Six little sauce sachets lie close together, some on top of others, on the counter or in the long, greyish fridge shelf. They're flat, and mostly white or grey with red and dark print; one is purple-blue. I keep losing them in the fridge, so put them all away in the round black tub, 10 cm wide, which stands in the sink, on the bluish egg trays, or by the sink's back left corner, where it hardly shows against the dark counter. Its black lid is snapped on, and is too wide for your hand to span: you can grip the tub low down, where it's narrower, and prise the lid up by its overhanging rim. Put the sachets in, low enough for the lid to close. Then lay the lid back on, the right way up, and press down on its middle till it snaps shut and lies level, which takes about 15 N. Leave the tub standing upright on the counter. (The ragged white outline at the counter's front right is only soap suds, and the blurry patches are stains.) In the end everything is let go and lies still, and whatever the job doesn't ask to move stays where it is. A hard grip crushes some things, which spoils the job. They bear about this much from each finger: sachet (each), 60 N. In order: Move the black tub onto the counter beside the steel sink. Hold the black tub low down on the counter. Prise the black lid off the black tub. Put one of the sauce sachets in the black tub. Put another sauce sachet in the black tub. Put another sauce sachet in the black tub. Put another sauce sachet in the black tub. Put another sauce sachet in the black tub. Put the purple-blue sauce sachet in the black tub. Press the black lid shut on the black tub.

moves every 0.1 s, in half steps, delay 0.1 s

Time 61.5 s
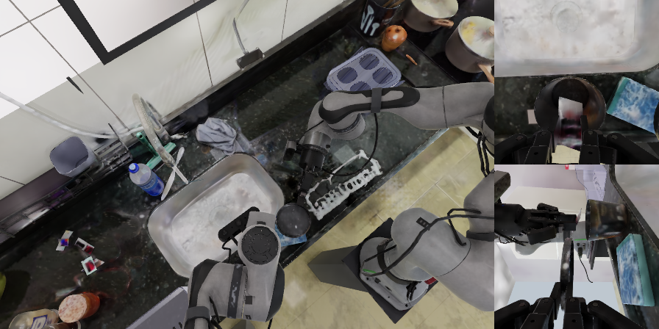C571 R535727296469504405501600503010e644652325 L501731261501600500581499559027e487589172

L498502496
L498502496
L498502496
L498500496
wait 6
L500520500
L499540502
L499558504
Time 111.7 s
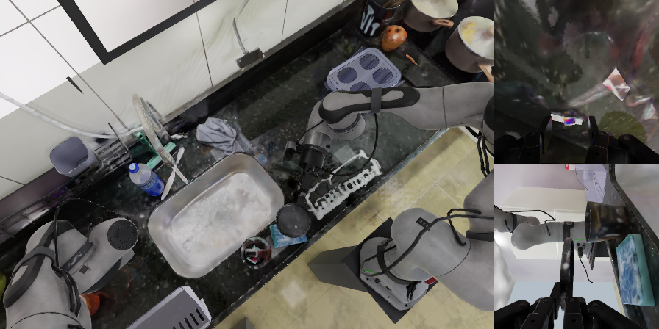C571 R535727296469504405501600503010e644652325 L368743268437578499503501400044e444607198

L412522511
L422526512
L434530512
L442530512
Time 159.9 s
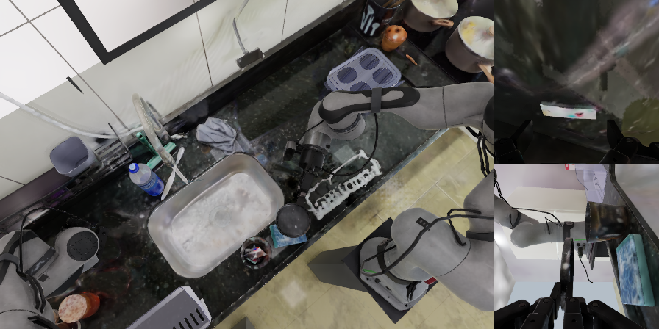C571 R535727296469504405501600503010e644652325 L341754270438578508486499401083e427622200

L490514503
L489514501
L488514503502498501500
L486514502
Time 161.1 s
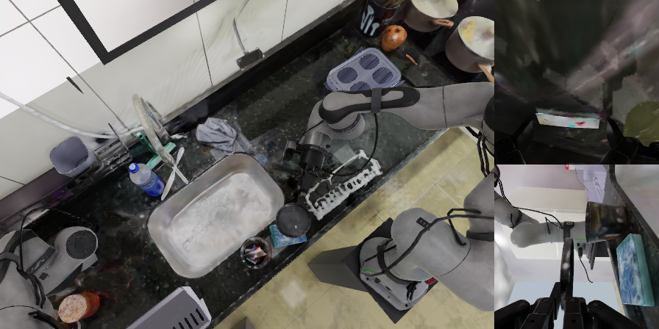C571 R535727296469504405501600503010e644652325 L338758271438578508487500401083e425626202

hold
L498500499500500500460
L498500499499500502460
L498500499499500502460
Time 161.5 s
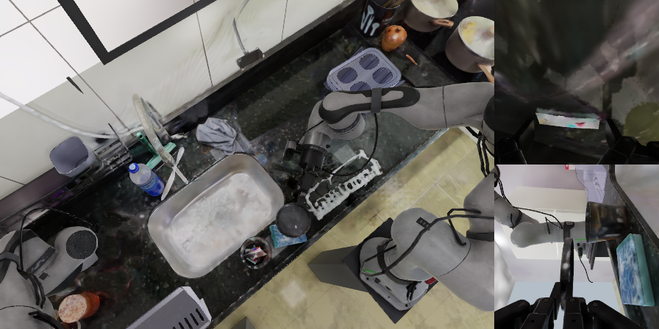C571 R535727296469504405501600503010e644652325 L338758271438578508488500401076e425626202

L500500500499500502460
L504502498498500499460
L504502498498500499460
L504502498498500499460
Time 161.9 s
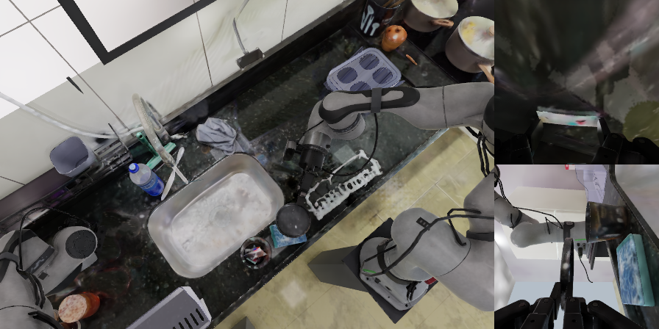C571 R535727296469504405501600503010e644652325 L338757271437578508488500401064e425626202

L504502498
L504502498
L504504498
L504504498
L527478496
L549454493
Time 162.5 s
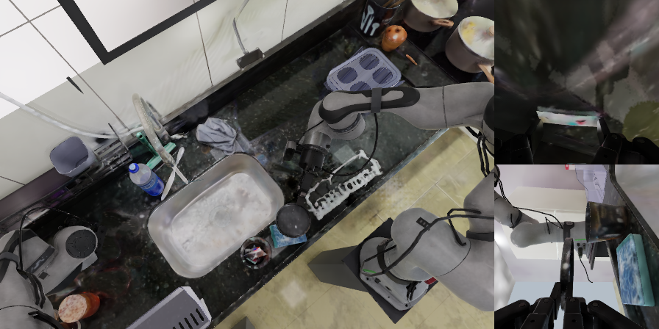C571 R535727296469504405501600503010e644652325 L338757271437578507489500401064e425625201

L576446491
L594438485
L597434480
L603438477
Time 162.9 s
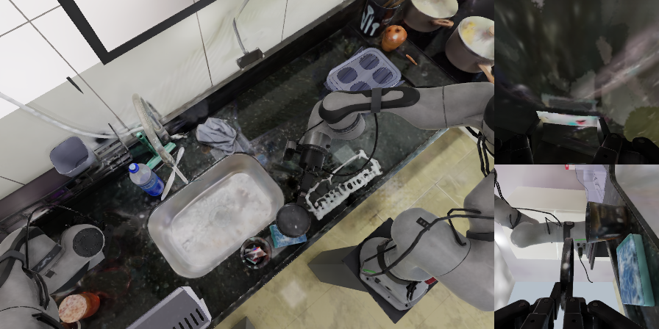C571 R535727296469504405501600503010e644652325 L347755272439579508487500401064e428621201

L604442475
L604444473
L604446473503492502490
L604448473504486501490
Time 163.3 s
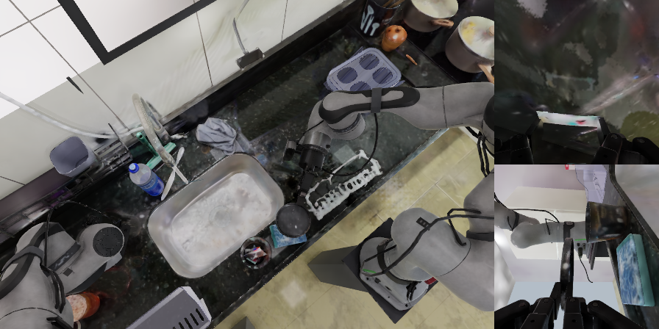C571 R535727296469504405501600503010e644652325 L362751271440579507487499401064e436613200

L601450473506482499490
L601452476508476496490
L601452476509472495490
L598454476511468493490
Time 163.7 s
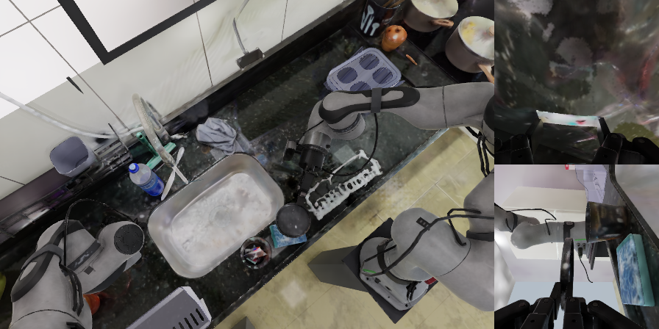C571 R535727296469504405501600503010e644652325 L377748270442581504495501400064e443607198

L598454476511468493490
L597456478512466494490
L596456479512466494490
L596456479513466493490
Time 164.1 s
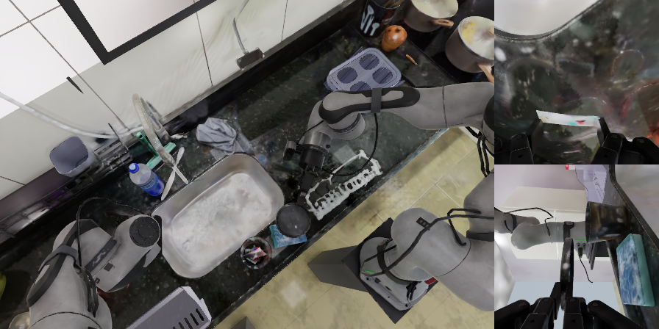C571 R535727296469504405501600503010e644652325 L392746269447585498511505401064e450603196

L595456481513468493490
L592456481512468494490
L590456480512466494490
L592456481512466494490
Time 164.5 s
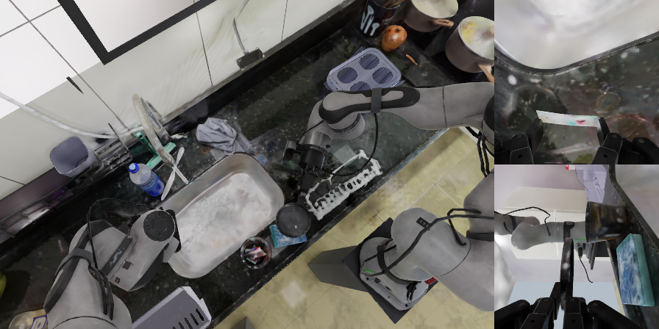C571 R535727296469504405501600503010e644652325 L407744268454589494527508404064e456599194

L591458483514466496490
L591458483514466496490
L589458484514466496490
L588458486514466496490
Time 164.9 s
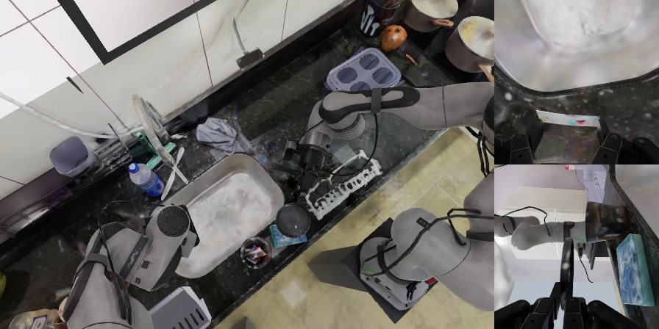C571 R535727296469504405501600503010e644652325 L423741266462592491543509410064e462596191

L588458486514466496490
L587458487514466496490
L587458487514466496490
L586458489514466496490
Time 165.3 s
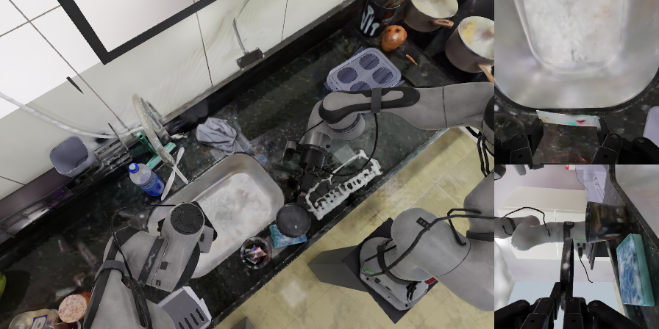C571 R535727296469504405501600503010e644652325 L438739265470595489557509419064e469594188

L586460489514466496490
L583460489512466497490
L583460489512466497490
L583460492514466496490
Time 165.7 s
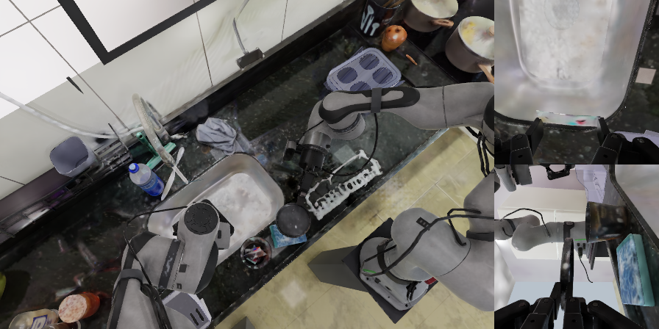C571 R535727296469504405501600503010e644652325 L453737264478597488570508429064e475592185

L583460492515466497490
L582462494515466497490
L582462494515466497490
L582462494515464497490
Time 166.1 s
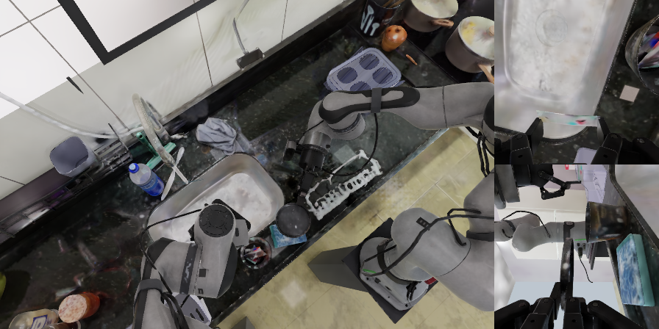C571 R535727296469504405501600503010e644652325 L468735263486598489581505441064e480590181

L581462495515464497490
L581462495515464497490
L579462497517464495490
L579464497515464494490
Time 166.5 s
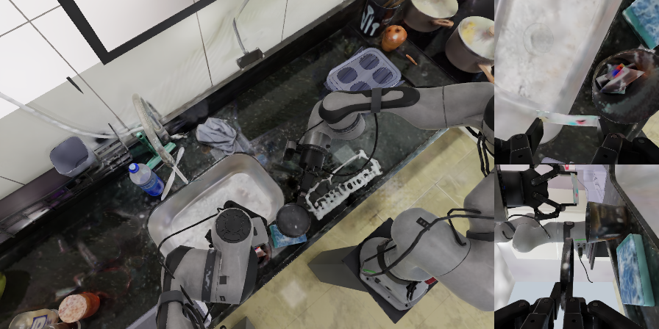C571 R535727296469504405501600503010e644652325 L483733262493599491589502455064e486590177

L575464499517466495490
L566468501515468497490
L550470504514474498490
L531486506514480501490
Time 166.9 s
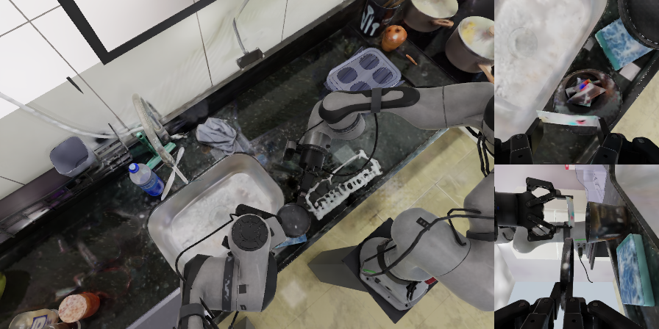C571 R535727296469504405501600503010e644652325 L497730260500600493595498468064e489589173

L514500508513484503490
L504510511513486503490
L502512514512488502490
L502512517512490502490
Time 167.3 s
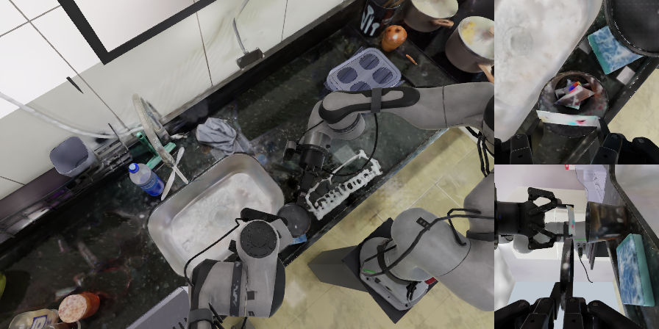C571 R535727296469504405501600503010e644652325 L500731259500600495596499473064e490589172

L505512519510492500490
L504512521510492500490
L504512521509492502490
L501510521510492503490
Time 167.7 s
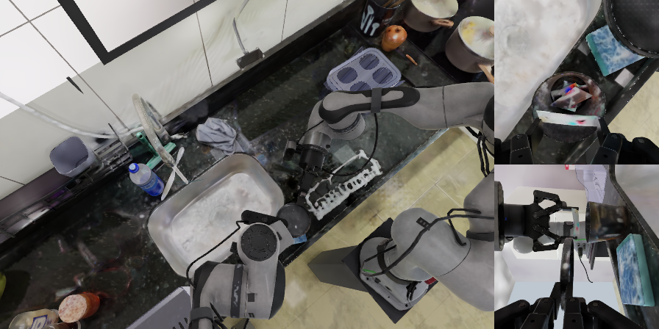C571 R535727296469504405501600503010e644652325 L502734259501600496597498475064e490589174

L497504520510494503490
L493500522510494503490
L490496523509496505490
L490492523509496505490
